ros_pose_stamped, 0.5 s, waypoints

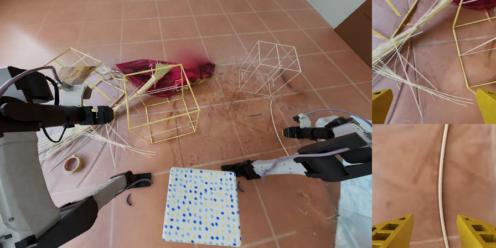R 188 -631 96, 34 -2 -94, -4 -100 1, 48. L 275 350 303, 47 0 -88, -3 -100 -2, 94. Camera 57 26 690, 36 -6 -93, -9 -100 3
right_pose: {position: {x: 0.1879, y: -0.6314, z: 0.0958}, orientation: {x: 0.985, y: -0.020, z: 0.173, w: 0.006}}
right_gripper: {position: 0.0484}
left_pose: {position: {x: 0.2746, y: 0.3496, z: 0.3034}, orientation: {x: -0.970, y: 0.015, z: -0.244, w: 0.004}}
left_gripper: {position: 0.0940}

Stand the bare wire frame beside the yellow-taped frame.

right_pose: {position: {x: 0.2573, y: -0.6185, z: 0.1316}, orientation: {x: 0.964, y: -0.052, z: 0.259, w: 0.031}}
right_gripper: {position: 0.0495}
left_pose: {position: {x: 0.2746, y: 0.3496, z: 0.3034}, orientation: {x: -0.969, y: 0.015, z: -0.245, w: 0.004}}
